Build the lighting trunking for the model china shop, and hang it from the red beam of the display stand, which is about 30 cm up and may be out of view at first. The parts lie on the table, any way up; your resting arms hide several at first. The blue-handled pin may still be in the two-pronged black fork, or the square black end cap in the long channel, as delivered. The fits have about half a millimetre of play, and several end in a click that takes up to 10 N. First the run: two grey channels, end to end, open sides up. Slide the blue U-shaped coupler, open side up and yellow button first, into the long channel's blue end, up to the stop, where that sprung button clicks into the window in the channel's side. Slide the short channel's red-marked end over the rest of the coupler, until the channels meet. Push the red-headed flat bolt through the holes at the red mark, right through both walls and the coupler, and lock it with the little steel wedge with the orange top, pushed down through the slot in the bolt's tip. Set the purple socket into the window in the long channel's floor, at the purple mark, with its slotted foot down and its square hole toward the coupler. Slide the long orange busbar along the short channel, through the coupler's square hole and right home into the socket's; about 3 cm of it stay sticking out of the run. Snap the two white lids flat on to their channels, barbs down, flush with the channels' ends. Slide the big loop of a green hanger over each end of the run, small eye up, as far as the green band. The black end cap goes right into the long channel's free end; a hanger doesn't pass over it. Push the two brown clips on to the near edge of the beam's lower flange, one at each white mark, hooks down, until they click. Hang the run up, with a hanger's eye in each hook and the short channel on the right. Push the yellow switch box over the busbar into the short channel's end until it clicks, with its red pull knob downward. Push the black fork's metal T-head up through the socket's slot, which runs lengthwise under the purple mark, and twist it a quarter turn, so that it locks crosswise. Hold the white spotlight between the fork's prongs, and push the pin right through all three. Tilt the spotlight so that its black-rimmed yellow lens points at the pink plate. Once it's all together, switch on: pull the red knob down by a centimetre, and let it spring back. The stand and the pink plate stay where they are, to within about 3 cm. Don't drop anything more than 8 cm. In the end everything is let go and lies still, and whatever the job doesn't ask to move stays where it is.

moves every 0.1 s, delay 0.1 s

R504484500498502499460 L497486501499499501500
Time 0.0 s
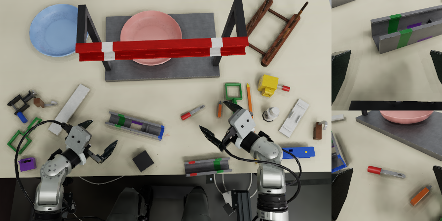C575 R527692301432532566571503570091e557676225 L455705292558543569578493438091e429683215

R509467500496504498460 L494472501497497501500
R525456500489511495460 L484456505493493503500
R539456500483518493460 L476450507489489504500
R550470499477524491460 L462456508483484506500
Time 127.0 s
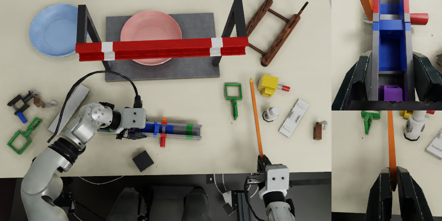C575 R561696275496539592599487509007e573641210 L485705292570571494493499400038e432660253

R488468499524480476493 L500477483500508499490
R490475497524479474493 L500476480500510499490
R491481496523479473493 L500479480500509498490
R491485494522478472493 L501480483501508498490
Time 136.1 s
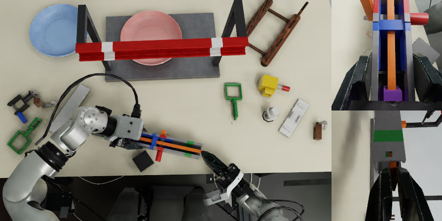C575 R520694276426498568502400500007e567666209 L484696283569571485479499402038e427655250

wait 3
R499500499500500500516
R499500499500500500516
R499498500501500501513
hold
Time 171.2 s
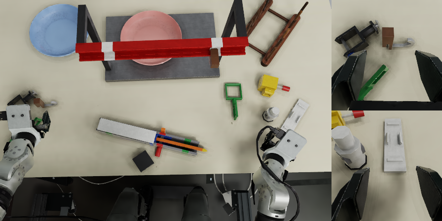C575 R581703290551550570581499442053e551683214 L407697303486558580599508512056e412644227

R503502497 L497497500
R503501498 L498498500
R502501498 L498498500
R502501498 L499498501
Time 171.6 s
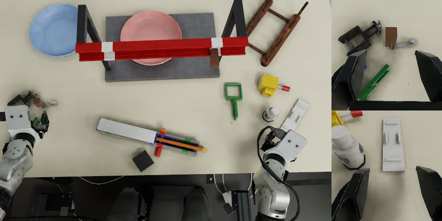C575 R581704290551550570581499441053e551683214 L407697303485558580599509512056e412644227

hold
hold
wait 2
R505507508 L498508510
R511515516 L496515520
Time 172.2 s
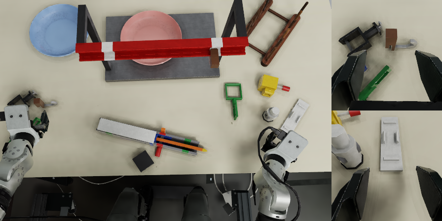C575 R582704290551551569581499441053e552682215 L407697304485557580599508513056e413645228

R513518518 L495518522500501501500
R512517515 L493516517
R509513512 L494513512
R508509511 L496511511
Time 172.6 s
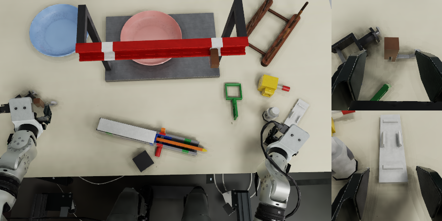C575 R586710296551551569580500440053e552682219 L406702311485557581599508512056e414651233

R504505507 L497506506
R502501504 L499504503
hold
L502501501
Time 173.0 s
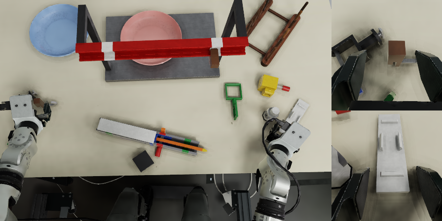C575 R588711297552551569580500440053e552681221 L404704312484557581599509513056e415654235

L504501501
L504501501
L503500501
L503500501
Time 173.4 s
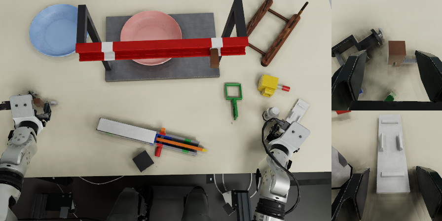C575 R587711297552551569580499440053e552681221 L404704313484557581599509512056e415654235

hold
hold
hold
R500500500500500500460 L501500500500500500460
R500500500500500500460 L500500500500500500460
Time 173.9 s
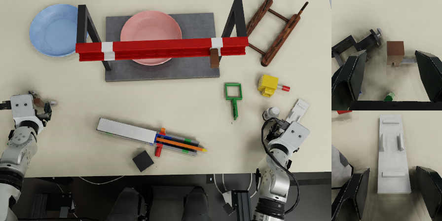C575 R587711297552550569581499441040e552681221 L405704313485557581599509512043e416654235

R500500499500500500460 L500500500500500500460
R500500499500500500467 L499500500500500501477
R500500499500500500467 L500500500500500501484
R500500499500500500467 L500500500500500500484
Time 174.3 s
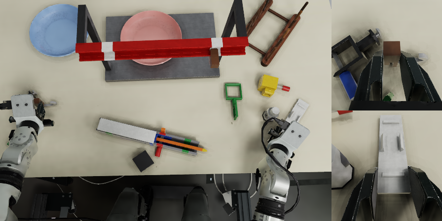C575 R587711297552550569581499441033e552681221 L405704313485557581599510512017e416653235

L499500500500500500484
hold
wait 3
L500493500
L500487500
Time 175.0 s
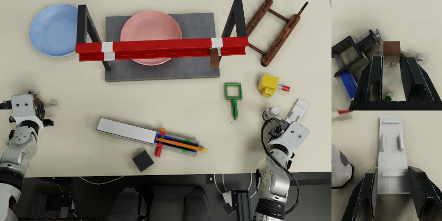C575 R587711297552550569581499441033e552681221 L405704313485557581599510511017e415653235

L505480499502502503490
L510476499505505505490
L524467498510512511490
L532458497515518517490
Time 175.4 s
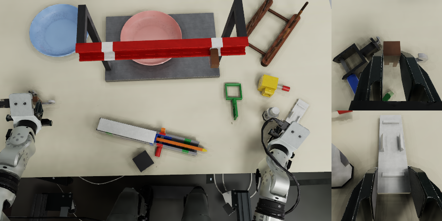C575 R587711297552550569581499441033e552681221 L407696312486553584599516506017e414648232

L542452496519523521490
L547450495520525523490
L549452494521526524490
L548454494521526525490
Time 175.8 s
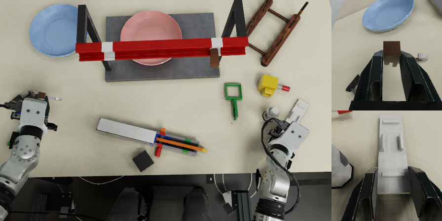C575 R587711297552550569581499441033e552681221 L420679311500530595590542486017e412642227

L548458493521526525490
L548460492521526525490
L548460492521527525490
L547460492521526525490
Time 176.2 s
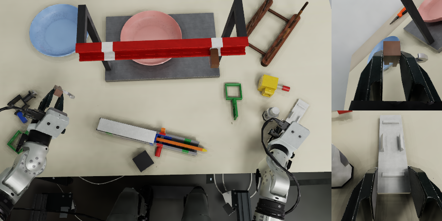C575 R587711297552550569581499441033e552681221 L436665309525510596566571476017e412638225

L547462491521526525490
L547465490521526525490
L546468491521526525490
L546470491521526525490
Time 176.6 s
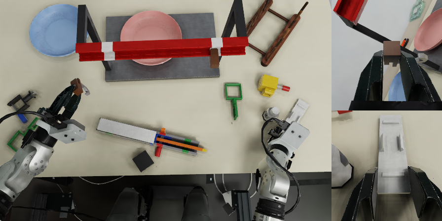C575 R587711297552550569581499441033e552681221 L453652306553497585535592481017e413637226

L541473493519524524490
L538474494518522522490
L528480501514517517490
L519485507511512513490
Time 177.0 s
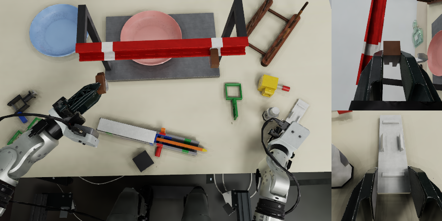C575 R587711297552550569581499441033e552681221 L468642304576497566506600497017e414640231

L507492507506506507490
L501496504502502502490
L499497501
L501496500
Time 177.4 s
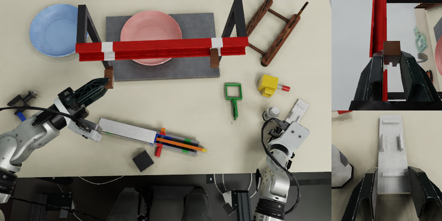C575 R587711297552550569581499441033e552681221 L469642306579500562499600501017e415641235

L501495500
L501495499
L501496499
L500497500
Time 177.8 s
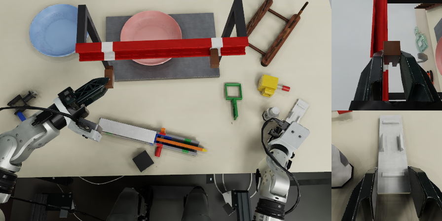C575 R587711297552550569581499441033e552681221 L470641306579499562500600501017e415642235

hold
hold
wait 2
L501499502500500501490
L503498505500499501490
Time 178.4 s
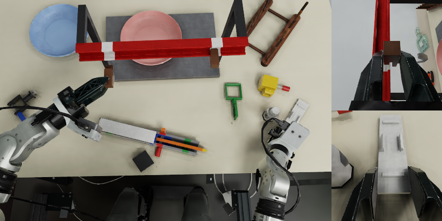C575 R587711297552550569581499441033e552681221 L470640306579499561501600501017e415642235

L502498505
L501499503
hold
hold
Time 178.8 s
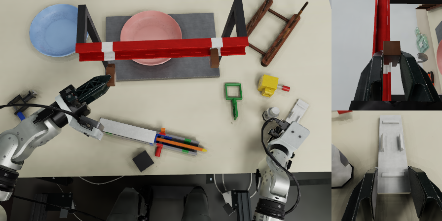C575 R587711297552550569581499441033e552681221 L471640307579499562500600501017e415642236

hold
hold
L500499501
hold
hold
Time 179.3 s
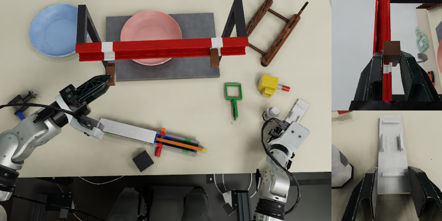C575 R587711297552550569581499441033e552681221 L471640307579499562500600501017e415642236

hold
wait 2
L499500502
L499500503501499501490
L499500504
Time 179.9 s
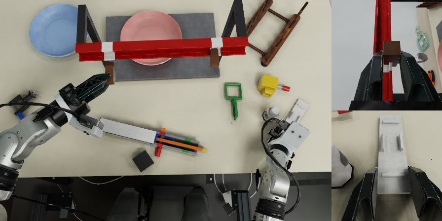C575 R587711297552550569581499441033e552681221 L470640308578499562500600501017e415642236

L500501504
L500501504
L499501504
L499501505
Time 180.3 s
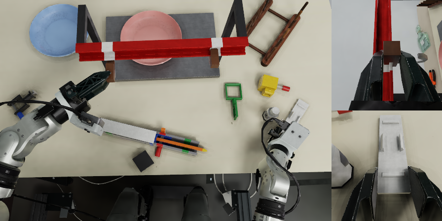C575 R587711297552550569581499441033e552681221 L470640309578499562499600502017e416643238

L499501505
L499500506
L499500507
L500500507
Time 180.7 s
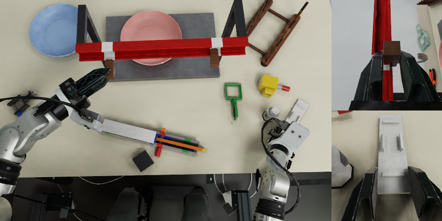C575 R587711297552550569581499441033e552681221 L470640311578499563499600502017e417643239

L499500508
L499500508
L499500507
L499500506
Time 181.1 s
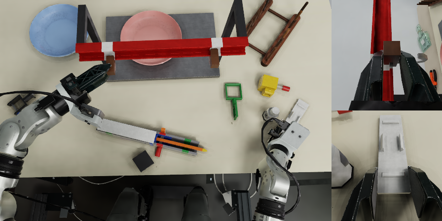C575 R587711297552550569581499441033e552681221 L471640313579499562499600502017e418644241

L498500505
L497500505
L496500505500498500490
L494500505
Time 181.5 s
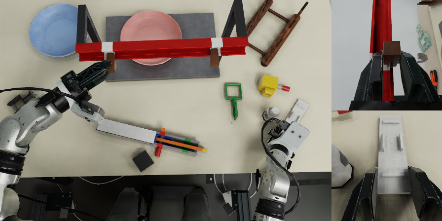C575 R587711297552550569581499441033e552681221 L470640314579499562500600502017e419644243

L494500505500497500490
L493500506500496500490
L492500507500495501490
L491500508500494501490
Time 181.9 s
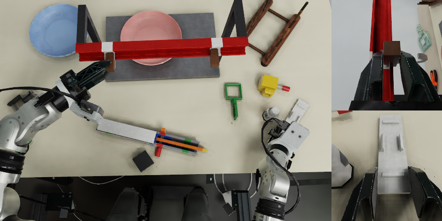C575 R587711297552550569581499441033e552681221 L470640314579499561500600502017e419645243

L489500509500493501490
L488500510500493500490
L487500511500492500490
L485500512500492500490
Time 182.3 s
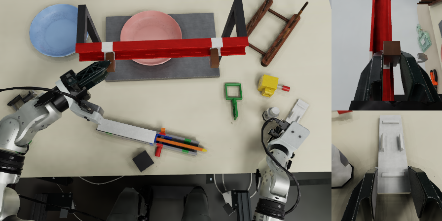C575 R587711297552550569581499441033e552681221 L470640314579500562499600502017e419644243

L484501513500491500490
L484501513500491500490
L484500513500491500490
L500500500500500500490
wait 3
L499500501500499500533
L499500501500499500533
